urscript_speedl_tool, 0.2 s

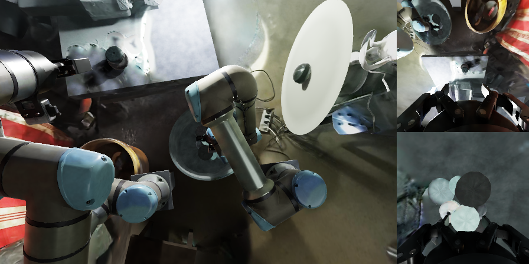R 59 1254 104, -8 100 -4, -99 -8 -7, 88. L -309 468 212, -7 87 49, -99 0 -14, 87. Camera 1369, 0 99 12, 100 0 0

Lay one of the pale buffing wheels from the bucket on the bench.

speedl(in_tool([0.002, 0.000, 0.010, 0.00, 0.00, 0.00]), a=5) # right
rq_move(0) # right
speedl(in_tool([0.000, 0.000, 0.000, 0.00, 0.00, 0.00]), a=5) # left
rq_move(0) # left
